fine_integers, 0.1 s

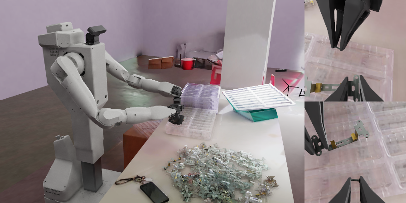R 670 163 94, 13 73 -67, 98 -17 0, 12. L 632 223 111, 16 -70 -69, -98 -22 0, 15. Base. Camera 1059 -1595 912, -30 89 -34, 95 32 0
67029,16251,9440,-18925,-15826,-8430,1175,63177,22307,11082,19575,-15727,8349,1517,0,0,0

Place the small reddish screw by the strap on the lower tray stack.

67047,17844,9422,-18880,-15829,-8454,902,63121,22360,10738,19574,-15720,8336,0,-26,0,0
